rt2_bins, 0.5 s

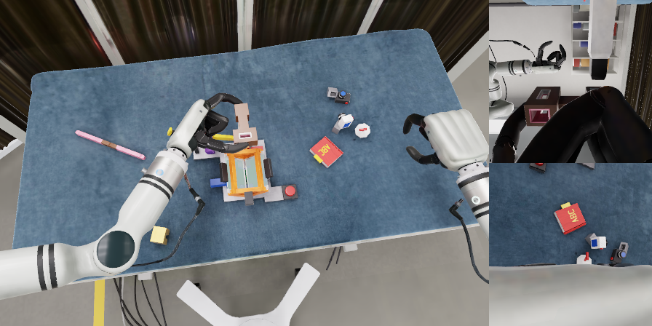R 370 -361 177, 32 46 -83, 91 9 40, 25, tips -18 97 108, -35 119 134, -30 86 77, -42 86 60, -61 81 54. L 427 -22 228, -2 -100 -1, 100 -2 1, 81, tips 15 78 130, 33 146 144, 31 83 84, 45 84 67, 61 81 58. Camera 147 10 760, 35 -5 -93, -14 -99 0

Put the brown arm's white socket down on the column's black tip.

0 128 128 128 128 128 128 177 128 128 128 128 128 128 128 128 128 128 128 128 128 128 128 128 128 123 128 127 128 169 128 128 128 128 128 128 128 128 128 128 128 128 128 128 128
